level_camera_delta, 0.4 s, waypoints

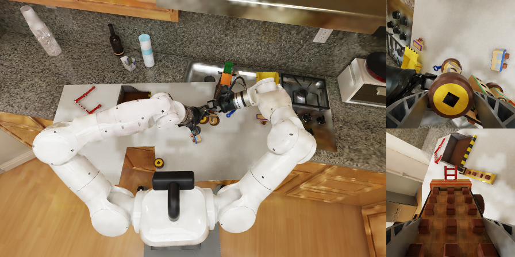R 75 859 567, -86 51 2, 47 79 40, 77. L 58 808 501, 47 79 40, -78 58 -22, 51. Camera 1085, 2 88 48, 100 -2 0

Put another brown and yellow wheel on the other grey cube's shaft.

R499500500500500500459 L502506501500500500459
